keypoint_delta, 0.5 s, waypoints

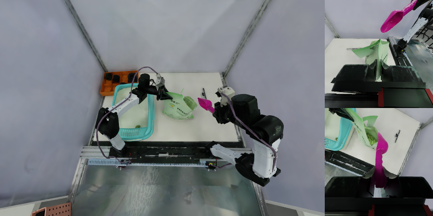R 253 575 288, -25 65 72, 92 -8 39, 20. L 36 688 467, 98 8 -16, -15 -10 -98, 11. Camera 970, -3 87 49, 100 3 0

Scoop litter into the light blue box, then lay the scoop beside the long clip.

R500500500518500508481503492 L416502497509492566496491546
